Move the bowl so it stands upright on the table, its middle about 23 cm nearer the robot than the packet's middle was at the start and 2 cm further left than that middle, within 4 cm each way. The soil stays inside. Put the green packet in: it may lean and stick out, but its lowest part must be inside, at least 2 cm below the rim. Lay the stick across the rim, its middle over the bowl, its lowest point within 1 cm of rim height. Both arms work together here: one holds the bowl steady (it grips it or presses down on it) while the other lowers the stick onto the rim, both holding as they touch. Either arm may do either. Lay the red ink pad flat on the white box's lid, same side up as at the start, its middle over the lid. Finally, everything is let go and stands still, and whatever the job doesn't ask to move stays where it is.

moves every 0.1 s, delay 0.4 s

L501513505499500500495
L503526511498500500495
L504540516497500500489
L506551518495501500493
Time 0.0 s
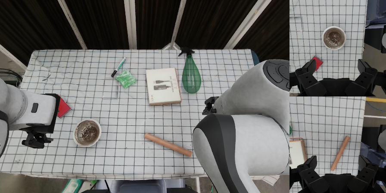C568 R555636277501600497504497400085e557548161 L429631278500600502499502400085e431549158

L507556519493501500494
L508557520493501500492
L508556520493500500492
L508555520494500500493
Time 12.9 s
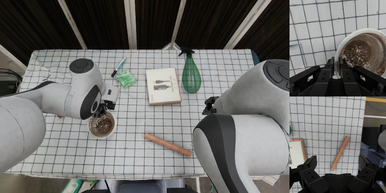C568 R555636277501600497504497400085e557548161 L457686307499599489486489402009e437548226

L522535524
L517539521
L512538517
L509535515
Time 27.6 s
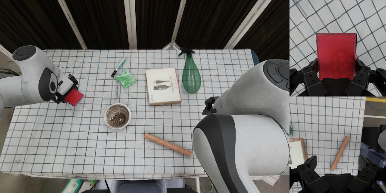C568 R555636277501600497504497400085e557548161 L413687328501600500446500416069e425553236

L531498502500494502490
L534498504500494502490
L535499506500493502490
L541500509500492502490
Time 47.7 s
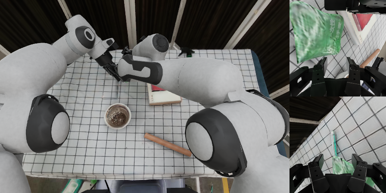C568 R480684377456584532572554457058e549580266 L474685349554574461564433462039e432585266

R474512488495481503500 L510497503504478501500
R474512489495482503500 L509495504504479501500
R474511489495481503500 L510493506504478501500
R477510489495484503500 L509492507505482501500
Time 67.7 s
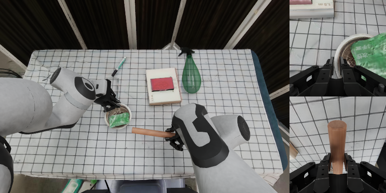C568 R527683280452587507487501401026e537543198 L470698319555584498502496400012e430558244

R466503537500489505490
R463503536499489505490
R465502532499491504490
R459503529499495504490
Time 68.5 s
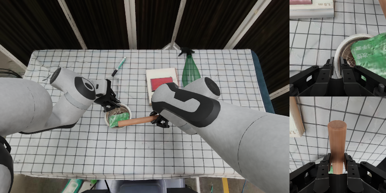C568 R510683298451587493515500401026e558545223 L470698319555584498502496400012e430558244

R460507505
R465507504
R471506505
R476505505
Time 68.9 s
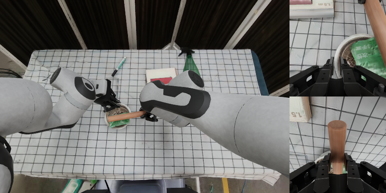C568 R498685304450586492517500401026e562550233 L470698319555584498502496400012e430558244

R480504505
R485503505
R487502504
R488501504
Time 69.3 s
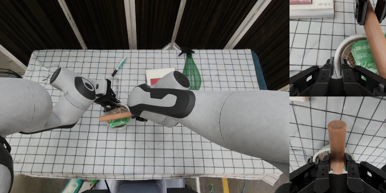C568 R488687305450586491517500401026e561553239 L470698319555584498502496400012e430558244

R488501504
R487501503
R487502503
R489501503
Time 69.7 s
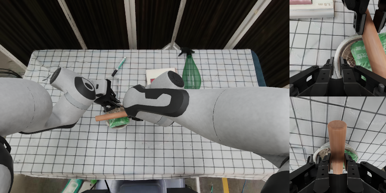C568 R484688305449586491517500401026e560555242 L470698319555584498502496400012e430558244

R492501503
R495500502
R497499502
R497499502
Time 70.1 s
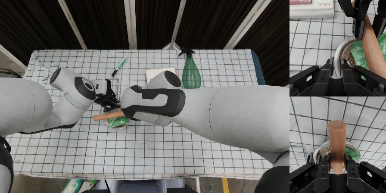C568 R481689306449586491517500401026e560556243 L470698319555584498502496400012e430558244

R497499502
R497499501
R497499501
hold
hold
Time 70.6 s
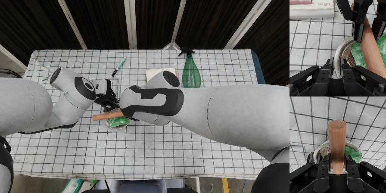C568 R481689306449586491516500401026e559556244 L470698319555584498502496400012e430558244

hold
hold
hold
hold
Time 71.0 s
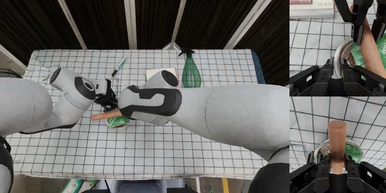C568 R479689306449586491516500401026e559556244 L470698319555584498502496400012e430558244

hold
R503502499 L500501501
R505505498 L500501501502500500490
R505507498 L500501501503500500490
R504510498 L500501500504500500490
R502512497 L500502499504500501490
R501514497 L500502498
R501514497 L500502498
R500514498 L500502499
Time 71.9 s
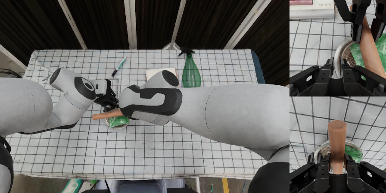C568 R480690307449586491515499401026e559557245 L470698320555583499502497400012e430558244

R500512498 L500503499
R501513498 L500502499
R501514498 L500502499
R501514498 L500502498
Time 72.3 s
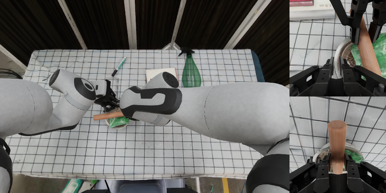C568 R481692307449586491515499401026e559558246 L470697320555583500503499400012e430557243

R501514498 L500501498
R501514497 L500501498
R501511497 L500501498
R501508497 L500501498
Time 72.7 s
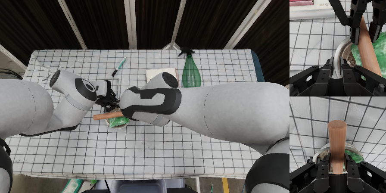C568 R481692307450586492515499401026e559558246 L470698320554584502503500400012e430557243

R501505497 L500501498
R501504497 L500501498
R501504497 L500501498
R501504497 L500501498
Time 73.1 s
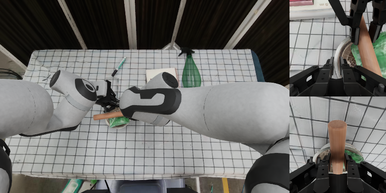C568 R481692307450586492515499401026e559558246 L470698320554584502503501400012e430557243

R501504497 L500501498
R501504497 L500501498
R501504497 L500501498
R501504497 L501501498
R501504497 L501501498
R501504497 L501501498
R500502498 L501500498
R500500499 L501499498
R500500499500500501520 L501499498
R500500499500500501520 L501499498
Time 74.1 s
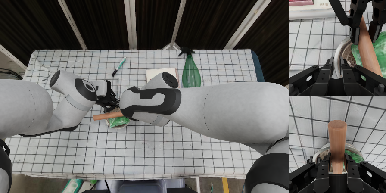C568 R481692307450586492516500401026e559558246 L470698320554584502503500400012e430557243

R500500499500500501520 L501499498
R500500499500500501514
hold
R500498500
R501497501
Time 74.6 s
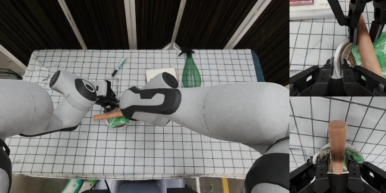C568 R481692307450586492516500401038e559558246 L470698320554584502503500400012e430557243

R501497501
R500497500
R499497500
R499497499
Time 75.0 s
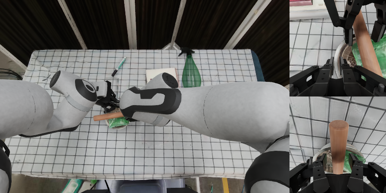C568 R481693306449586491517500401046e559558247 L470698319554584502502500400012e430557243

R499498499
R505491499
R511485499
R519473499500500499508 L499499502499500500514
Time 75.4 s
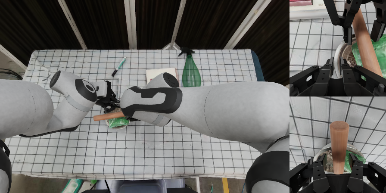C568 R481693307449585492516500401046e560558247 L470698319554584502502500400012e430557243

R527462499500500498508 L499499502500500500506
R526463497500499497507 L499499502500500500506
R532462491501500496511 L498499503500500500511
R535464485500500496511 L498499503500500500514
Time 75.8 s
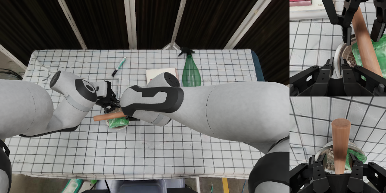C568 R481691307447584492515500401046e561557245 L470698319555584501502500400012e430557243

R537466480500501496511 L498499503500500500513
R542471475500502495512 L496494503
R545475470500503495511 L493488503
R545478467500503494510 L491484503
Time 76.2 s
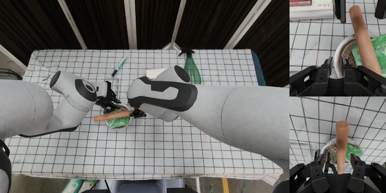C568 R487680308445583492515501401063e560551236 L470698319555584501502499400031e430557243

R546480465501503494510 L486476502
R545479465501504494509 L482471501
R545479466501504494510 L479468499
R543478468501504495500 L474465495500499501522
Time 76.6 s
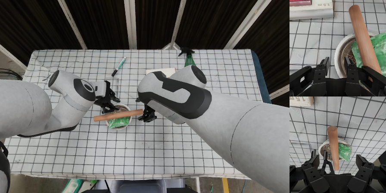C568 R498674303444583493512500401075e554545221 L468696319555584501501500400032e430556241

R540478470501504496500 L470464492500499501522
R536478472502504497500 L468464489499499501520
R531479474502504497500 L468466487499499501525
R526481476501503498500 L471470488499499501518
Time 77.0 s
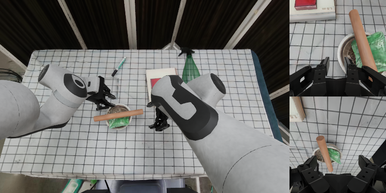C568 R508670295446584494509499400084e545542208 L463689321555583501501500400033e429553237

R520482479501502498500 L476475489500499501516
R515484482 L481481490
R508487487 L486486491500499501513
R504489490 L489489492499499501513
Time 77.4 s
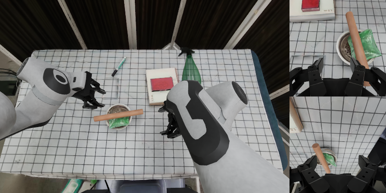C568 R519667288447585497505499400084e536543195 L453678319555583501501500400061e428549229

R501491492 L491491494499499501512
R499492493 L492493495
R499492493 L493493496
R499492493 L493494496
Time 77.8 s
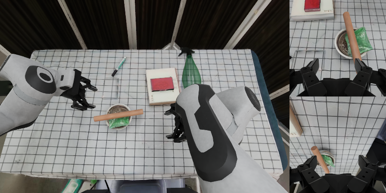C568 R524664285448585499503500400084e533544190 L447672317555583501502500400078e427546224

R500492494 L493493496
R501494495 L494493496
R502497497 L496495497
R502500498 L498497498
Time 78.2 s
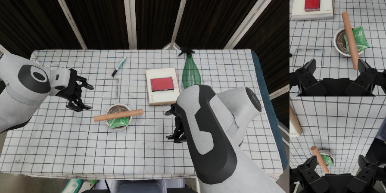C568 R524664284448585498503500400084e532545189 L444669316555583501502500400084e427546222

R501501499 L500499498
L501500498
L501500498
L501500498
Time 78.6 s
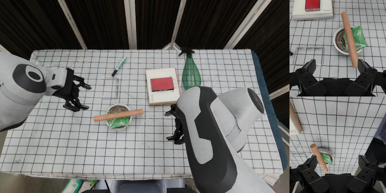C568 R524662283448586499504501400084e531546185 L442668316555583501502500400084e427545220

L501500498
R499501502
R499501502
R499501502
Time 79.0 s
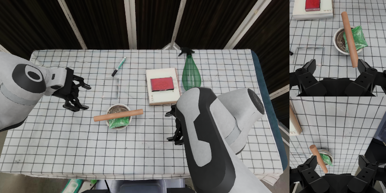C568 R524662283449586499503501400084e530546185 L442668316555583501502500400084e427545220

R499501502
R499501502
R499501502
R499501502
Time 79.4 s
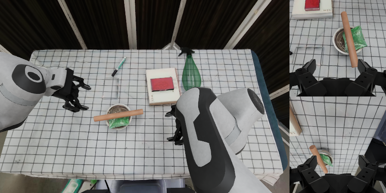C568 R524662283449586499503500400084e530546185 L442668315555584501502499400084e427545220

R499501502
R499501502
R499500502
hold
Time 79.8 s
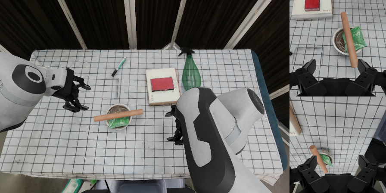C568 R524662283449586499503500400084e530546185 L443667315555584501502499400084e427545219

hold
hold
hold
hold
hold
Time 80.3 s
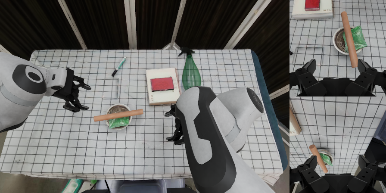C568 R524662283448586498504500400084e531545186 L443668315555584501502500400084e427545219

hold
hold
hold
hold
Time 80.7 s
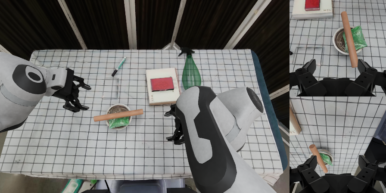C568 R524662283448586498504500400084e531545186 L443668315555584501502500400084e427545219

hold
hold
hold
hold
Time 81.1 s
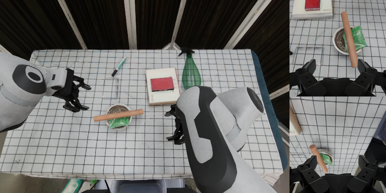C568 R524662283448586498503500400084e531545186 L443668315555584501502500400084e427545219

hold
hold
hold
hold
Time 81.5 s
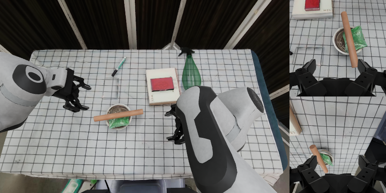C568 R524662283449586498503500400084e531545186 L443668315554584501502500400084e427545219

done
